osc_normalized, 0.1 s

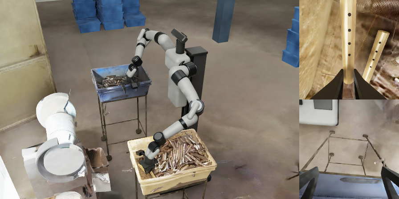R 302 -169 873, 0 3 -100, 100 8 1, 89. L 390 476 691, 10 2 -99, -95 -30 -10, 14. Camera 741 1503 1972, -28 -78 -56, -94 34 0

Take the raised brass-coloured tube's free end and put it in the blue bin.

[0.016, 0.037, 0.036, 0.043, -0.043, 0.114, -0.98, -0.038, 0.000, 0.161, -0.003, 0.007, -0.002, 1.00]
